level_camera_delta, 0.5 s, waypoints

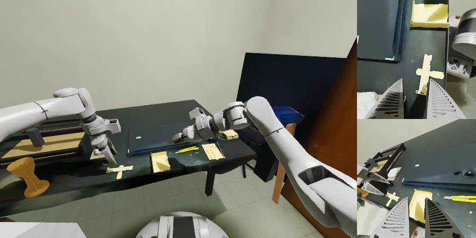R -25 425 582, -67 62 40, 72 44 53, 40. L -328 509 560, 15 98 13, 32 7 -94, 63. Base. Camera 578, 0 46 89, 100 0 0

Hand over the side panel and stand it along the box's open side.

R469495483495492504489 L489516480491514508496
